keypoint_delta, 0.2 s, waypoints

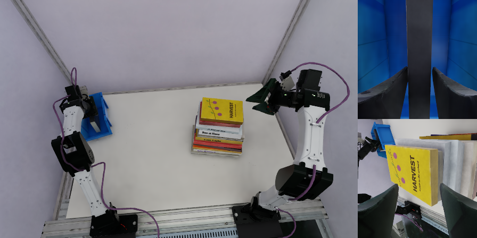R 283 639 488, -58 54 61, 62 78 -10, 56. L -490 883 611, -19 79 58, 95 0 31, 31. Camera 976, -2 84 54, 100 2 0

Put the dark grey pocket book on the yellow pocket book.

R499501500502499501502499500 L497494502468494498528494518
